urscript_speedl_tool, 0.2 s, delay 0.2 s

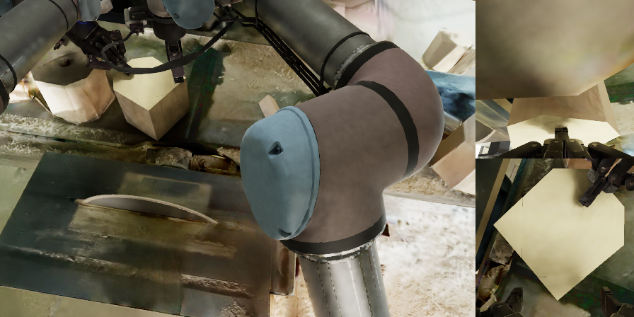R -122 615 608, 0 100 0, -22 0 98, 88. L -248 636 618, 71 64 -30, 39 0 92, 1. Camera 760, 4 87 50, 100 -5 0

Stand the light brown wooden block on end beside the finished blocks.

speedl(in_tool([0.001, 0.002, 0.054, 0.00, 0.00, 0.00]), a=5) # right
rq_move(0) # right
speedl(in_tool([0.000, 0.000, 0.000, 0.00, 0.00, 0.00]), a=5) # left
rq_move(255) # left
